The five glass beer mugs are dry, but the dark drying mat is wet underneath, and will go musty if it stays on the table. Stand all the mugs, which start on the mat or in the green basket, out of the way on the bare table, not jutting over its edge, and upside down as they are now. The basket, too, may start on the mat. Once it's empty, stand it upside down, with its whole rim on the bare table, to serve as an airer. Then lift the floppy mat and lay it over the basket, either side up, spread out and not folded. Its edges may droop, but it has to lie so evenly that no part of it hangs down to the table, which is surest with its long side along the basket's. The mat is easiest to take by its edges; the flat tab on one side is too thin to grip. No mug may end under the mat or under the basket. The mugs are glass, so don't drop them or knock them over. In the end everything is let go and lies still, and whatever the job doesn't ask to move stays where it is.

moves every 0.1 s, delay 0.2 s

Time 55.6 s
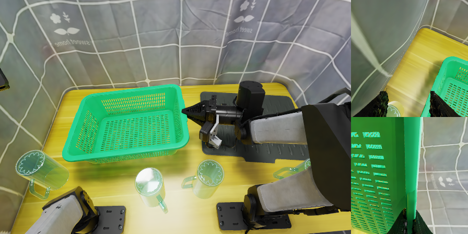C554 R508612331402514516487401508006 L412564315463570561586501551040

R499478499509497502494
R498480499508497502494
R499487498505497502494
R499495496502497501494
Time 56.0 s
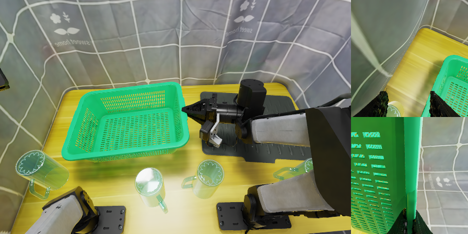C554 R508610331402514516487401505006 L412564315463570561586501552040

R499498496501497501494
R499498497
R500499498
hold
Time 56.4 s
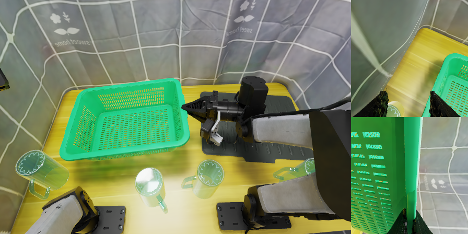C554 R508607331402512515488401501006 L412564315463570561586501552040

hold
hold
hold
hold
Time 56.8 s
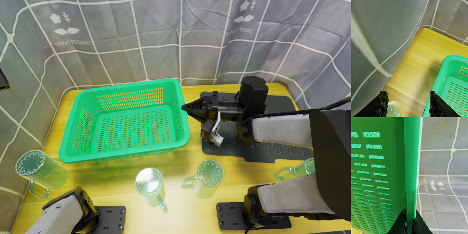C554 R508607331402512514488401501006 L412564315463570561586501552040

hold
hold
R500501501485502502494
R500501500470503503494
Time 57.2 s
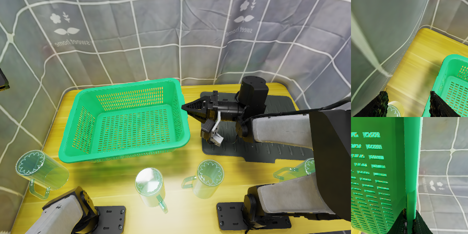C554 R508607331402512514488401500006 L412564315463570561586501552040

R500501500449504505494
R500503500433506507494
R500503500422506508494
R500503500416507509494
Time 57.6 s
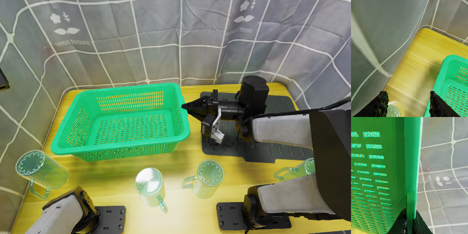C554 R508606331401511513493403525006 L412564315463570561586501552040

R500503500413507509494
R500503500412507509494
R500504500411507509494
R500504500411507509494
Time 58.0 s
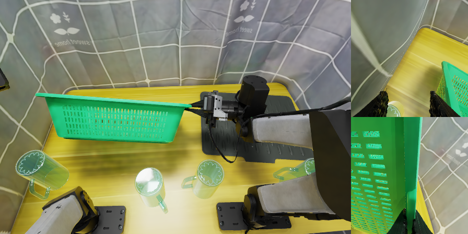C554 R508604330401510512503437578006 L412564315463571561586501552040

R500504499410507509494
R500504500410507509494
R500504500411507509494
R500503500412507509494
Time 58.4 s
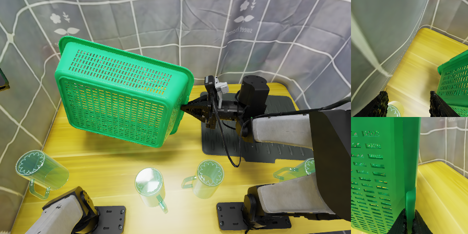C554 R508603331401508511512513598006 L412564315463571561586501552040

R500503500419507508494
R500503500427506507494
R499518504444502503494
R497532508459498499494
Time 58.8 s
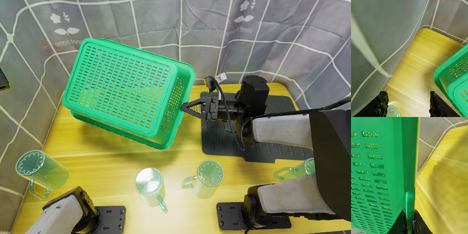C554 R508603333401506512512581557006 L412564315463570561586501552040

R496541510470495497494
R494544512479492495494
R493544511487487494494
R492542508492485494494
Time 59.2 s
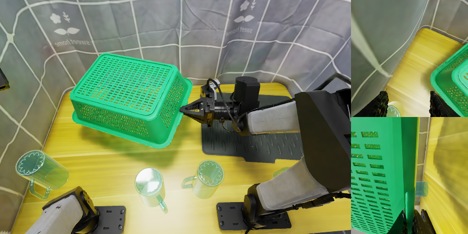C554 R507611337401509509510599510006 L412564315463570561586501552040

R494545502495483491494
R496547492495482490494
R497541487495484490494
R501538481495489488494
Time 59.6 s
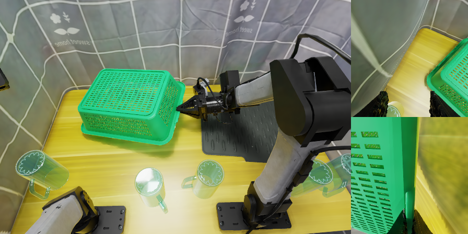C554 R505623347402519498518598507006 L412564315463570561586501552040

R505539475495493483494
R506545474494496479494
R507543478493497480494
R508548480494498477494
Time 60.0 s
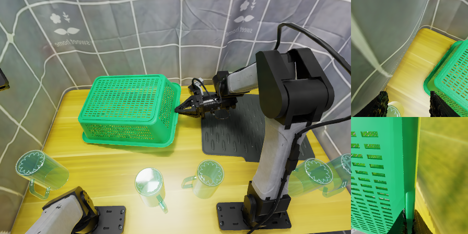C554 R503626349403520489519597513006 L412564315463570561586501552040

R510551480494498475494
R511554480494498474494
R512556481494499473494
R513557481495499472494
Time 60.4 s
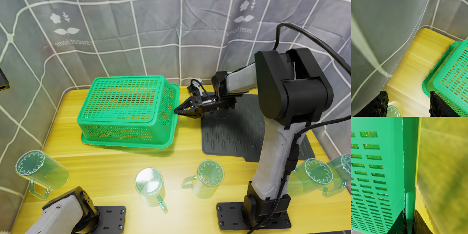C554 R503627348403522488520597513006 L412564315463570561586501552040

R513559482495499471494
R514559482496499470494
R514556483496499472493
R515554484496499474493
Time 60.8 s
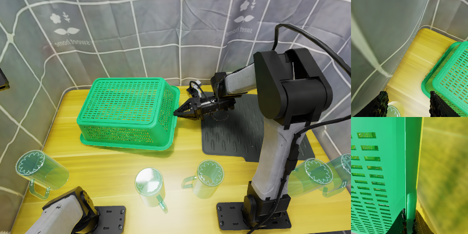C554 R502629347404525488524596512007 L412564315463570561586501552040

R515551485496500475493
R515550485496500476493
R515550485496500476493
R515549485496499476493
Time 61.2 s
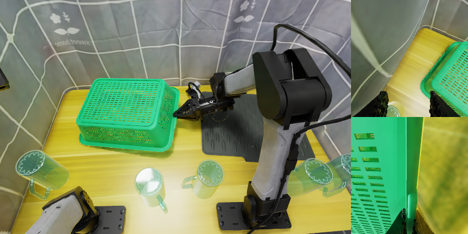C554 R502631347405528488527596512008 L412564315463570561586501552040

R514545487497499477492
R513540491498499479492
R513534494499499481492
R512528497500500483491
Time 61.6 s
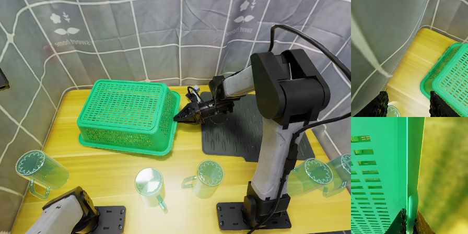C554 R502634345406532487531595510009 L412564315463570561586501552040

R511521499501500486491
R510516501501500488490
R508513502501501491490
R507509503501501493490
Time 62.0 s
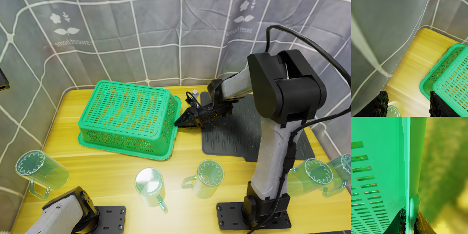C554 R503640343409539485538592509010 L412564315463570561586501552040

R505506504501501495490
R505505504502501496490
R504504505502501497490
R503503505502501498490
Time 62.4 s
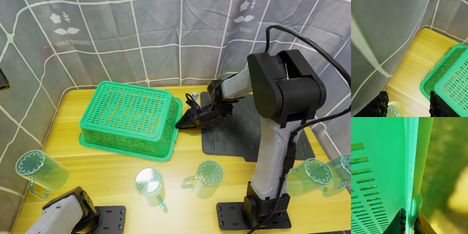C554 R504642342412544484544590508010 L412564315463570561586501552040

R502502504503500498490
R501502504
R500500504
R500499503
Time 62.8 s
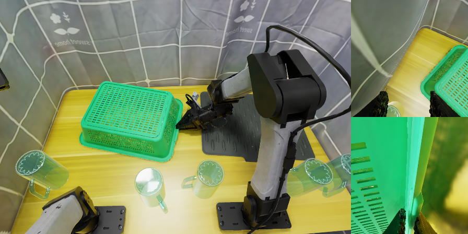C554 R505643342413546484545589507011 L412564315463570561586501552040

R499498503
R499498503
R499498503
R499498502
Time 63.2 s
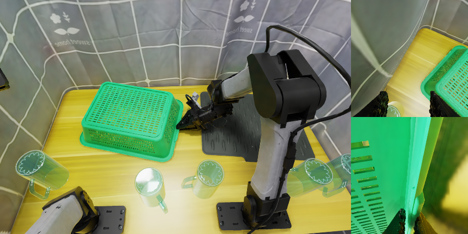C554 R505643342413547484547588507011 L412564315463570561586501552040

R499498503
R499498502
R499498502
R499498502
R499498502502500501514 L505501515499503497500
R499498502501500501509 L509503529497506494500
R497494501500500504507 L512504540496507492500
R497494499496501504500 L506501532497504494500
R507494501495502504500 L508499527499502495500
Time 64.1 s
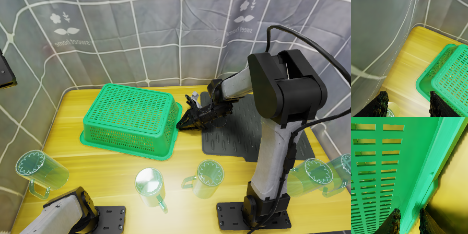C554 R506644343415551485549586513020 L415566320469573561589499546040

R519494503495502504500 L510496524500502496500
R522480502493503505500 L514494527500503496500
R520466498489503506500 L513499528499503496500
R509463489486502509500 L508500520499501497500
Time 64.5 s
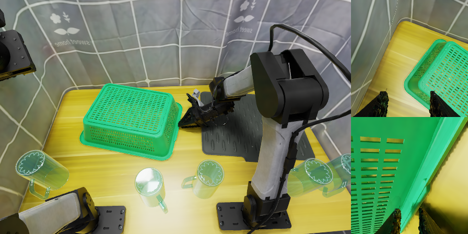C554 R507644345416553487551584519019 L418569329477578558591496541040

R504452488487503510520 L510500520499501497500
R502439490488505511520 L512498523499502497500
R498442492489506512511 L510497519
R505450497492507511500 L511500519498501498500
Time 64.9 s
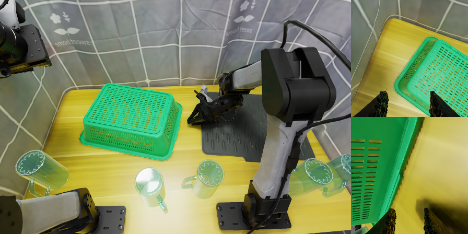C554 R517643348422562488559578522033 L424571338484581556593493536040

R508459499493508510500 L514501520498501497500
R515466502495509508500 L522504526497503497500
R520469506497510507500 L525509528496503496500
R521471508499509507500 L527511528495503496500
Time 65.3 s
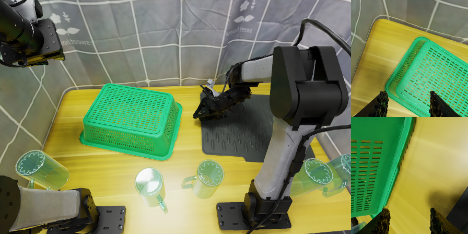C554 R524639350427568492565572522039 L429573345489583555594491532040

R510470504498508509500 L519506521497501498500
R507471502498507510500 L518504519498501498500
R505472501498507510500 L518504518498501499500
R512472504499508509500 L525507521497502498500
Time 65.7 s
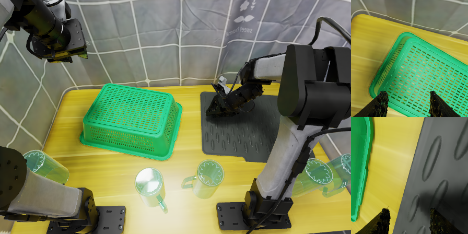C554 R537640354435576499574563523039 L438578352496587550596490527040

R518473505500509507500 L530512523495503498500
R520475505501509507500 L532515522495503498500
R509475501499508509500 L522510516496501499500
R508475501500508509500 L523510514496501500500
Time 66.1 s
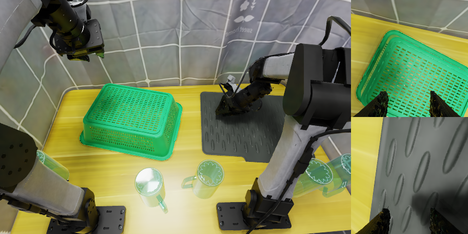C554 R548642357444583504581554523039 L448581358500589546597489522040

R510475502501508508500 L526510515497501500500
R517476503502508507500 L533514516495502500500
R509475503502508509500 L525513512495501500500
R510475503503508509500 L524514510495500500500
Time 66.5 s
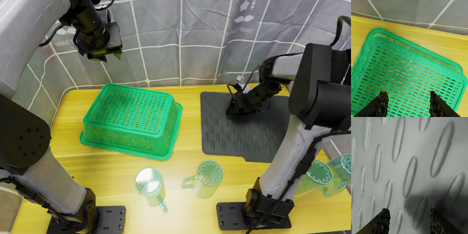C554 R559643358454588507587544520039 L458586363503591542598488518040

R510477502503507508500 L525515508495501500500
R516477503504508507500 L532517509495502501500
R510477504504508508500 L526515507495501501500
R510477503504508508500 L526517506495501501500
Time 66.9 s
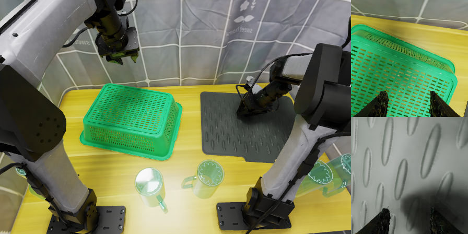C554 R570644358463592510592535518039 L468591366505592538598488515040

R510478503504507507500 L526516505495501501500
R517478503505508506500 L532519505495502502500
R509478503505508508500 L526516503496501502500
R509480502505507508500 L526519501495501502500
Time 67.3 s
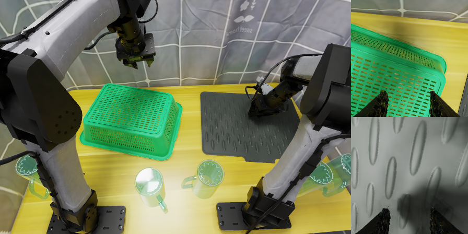C554 R582644357474596511596525514039 L478596368507594534599489511040

R510480501505507507500 L526518501495500502500
R516480501506508505500 L532522502495501503500
R509481502506507508500 L525519500495501503500
R509481501506507507500 L525521496495501503500
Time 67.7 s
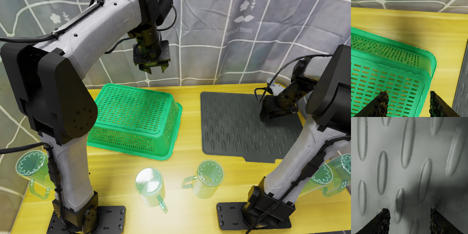C554 R591644355482598511598517512039 L487601368508595530599490508040

R510480501506507506500 L525520496495501503500
R516481499506508505500 L530522496495501503500
R509482501506507507500 L524520497496501503500
R509482500506507506500 L524523493495501504500
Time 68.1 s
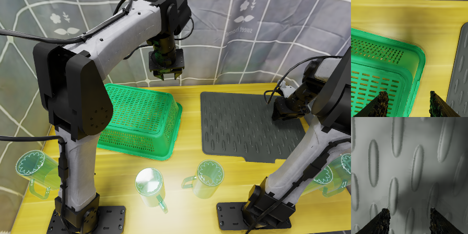C554 R604643352494599510600506507039 L499608367508596526600491504040

R510483499506507506500 L524523492495501504500
R515484496506507505500 L529526491495501505500
R508485498507507507500 L522522492496501505500
R495487503507505510500 L521524489496501505500
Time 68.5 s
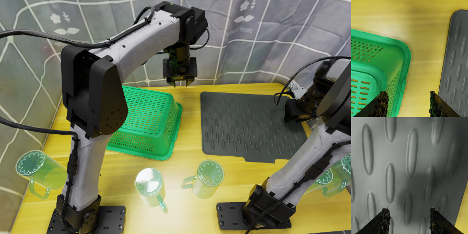C554 R615642348503600507600497503039 L509614364507597522600492500040

R483489510508503512500 L520524489496500505500
R478489513509503513500 L525528488496501505500
R476490513510503514500 L519525491496500505500
R475491513510503515500 L519527488496501505500
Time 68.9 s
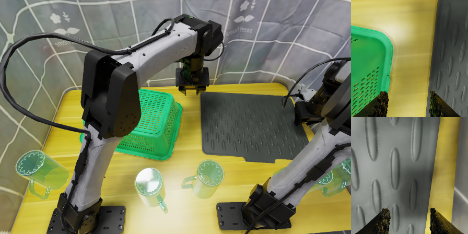C554 R621641345509599505600491501039 L518620360506598519600495497040

R475491513510503515500 L515525489497500505500
R476491513510503515500 L515525490497500505500
R476491513510503514500 L513525491497500505500
R477492512509502514500 L510523492497500505500
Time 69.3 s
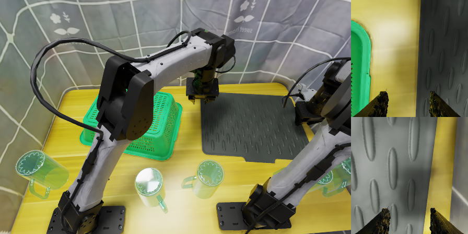C554 R621640345510599505600490500039 L525627357505598517600496494040

R479494510508500512500 L504520495498499504500
R482496510507499510500 L500517498499499504500
R485498508506499508500 L497517498499499504500
R488500507505499507500 L494520496497499505500
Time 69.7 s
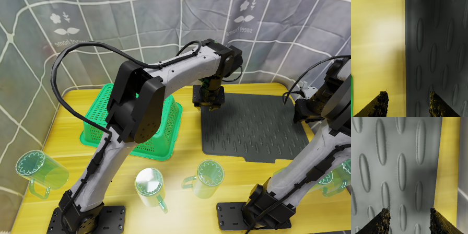C554 R619638347505600509600496497039 L531632354504599515600497492040

R492501505503499505500 L493522494497499506500
R494502503502499504500 L494520495497499505500
R497502501 L494522494497499505500
R499502500 L494518494497499505500
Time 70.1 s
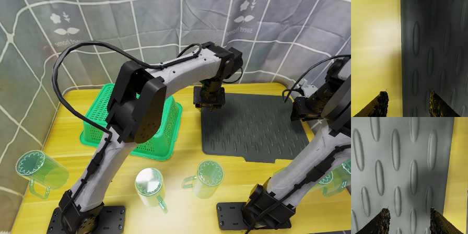C554 R616638348499599513600501497039 L532635354505599516600497492040

L493516495497499505500
R501502499 L493512495497499505500
R501502499 L492512495497499506500
R501502499 L492512494496499506500
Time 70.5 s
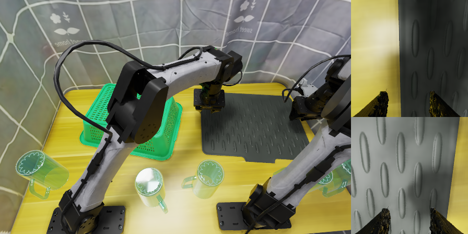C554 R616637349497599514600503497039 L532637354505598517600496492040

R501502499 L492512494496499506500
R501502499 L493511495497500505500
R501502499 L494505496498500504500
R501502499 L495500497498500503500
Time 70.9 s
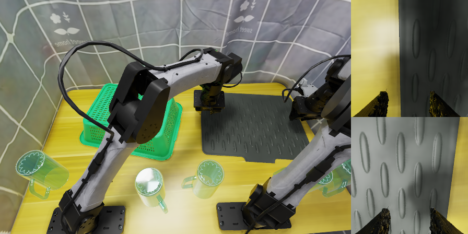C554 R616637349497599514600503497039 L532638354504599516600497493040

R501502499 L496499497
R501502499 L498499498
R501502499 L498499499
R501502499
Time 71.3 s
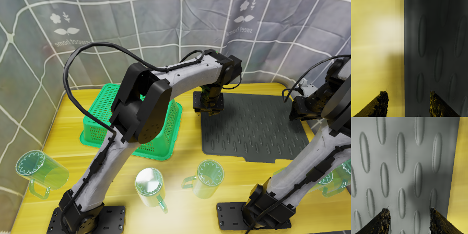C554 R616637349497599514600503497039 L531640353500599514600501493040

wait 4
L502508505
L504517509
L504524508
L503527506
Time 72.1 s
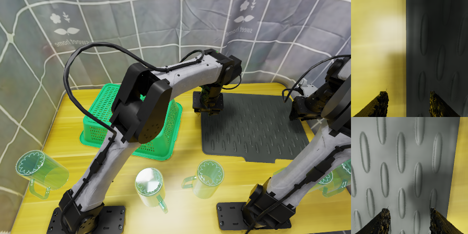C554 R616637349497599514600503498039 L530640353500599514600501493040

L504521505502501498500
L503517505502500498500
L503514505502500498500
L503513505502500498500
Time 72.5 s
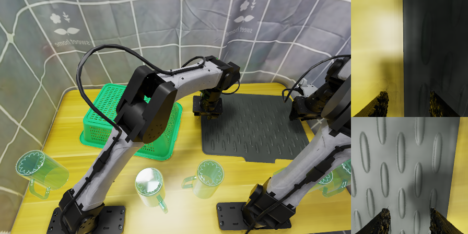C554 R616637349497599514600503498039 L531646353498599512600503493040

L501512503501500499494
L500511502501500499494
L499510502501500499489
L498510502500500500489
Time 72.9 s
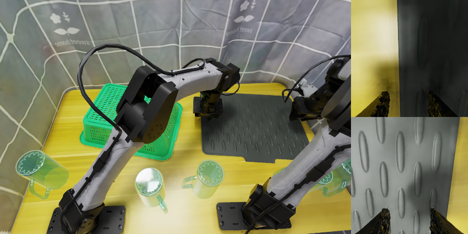C554 R616638349497599514600503497039 L532647354500599513600501493036

L497510502500500500489
L495510502500500501489
L495510502500500501489
L497509501500500500489
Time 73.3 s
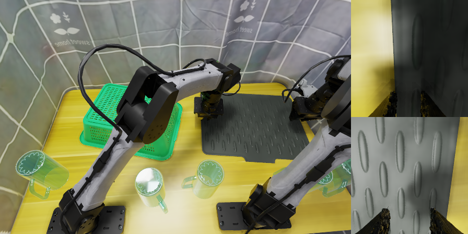C554 R616638349497599514600503497039 L532648354500599514600501492022

L499509501500500500491
L500509501500501500493
L502509501500501499494
L502509501500501499495
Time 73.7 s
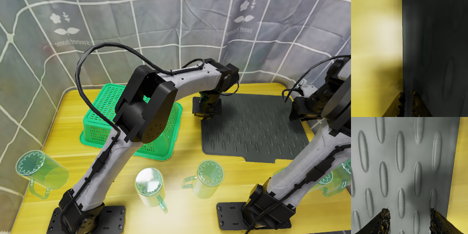C554 R616638349497599514600503497039 L531648354499599514600502493009

L502509501500501499495
L500496498500501499504
L498483495
L491481494
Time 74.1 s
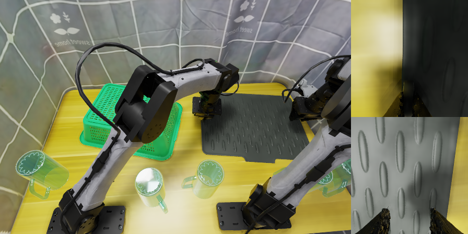C554 R616638349497599514600503497039 L531648354499599514600502493009

L487480495
L484479495
L485480496
L485480498
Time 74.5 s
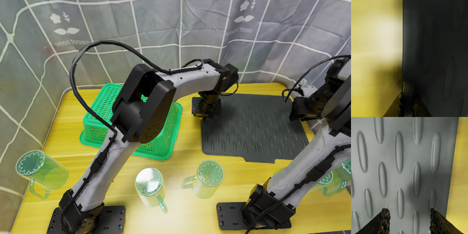C554 R616638349497599514600503497039 L530647353500599515600501493009

L484480499
L482479499
L481479499
L481479500
